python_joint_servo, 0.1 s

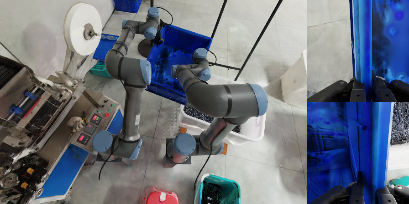R joints -86 -98 -118 -58 85 28, 464 -343 787, -7 -10 -99, -40 -91 12, 14. L joints -99 -138 -51 -73 86 12, 803 -60 843, 12 -11 -99, -38 -92 5, 7. Camera -197 -46 1778, 46 0 -89, 3 -100 2
right.servo_j([-1.497, -1.718, -2.068, -1.004, 1.476, 0.482])
right.gripper.move(0.014)
left.servo_j([-1.725, -2.416, -0.891, -1.272, 1.492, 0.214])
left.gripper.move(0.007)

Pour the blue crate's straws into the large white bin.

right.servo_j([-1.470, -1.720, -2.051, -1.044, 1.491, 0.506])
right.gripper.move(0.000)
left.servo_j([-1.709, -2.432, -0.867, -1.317, 1.500, 0.233])
left.gripper.move(0.000)
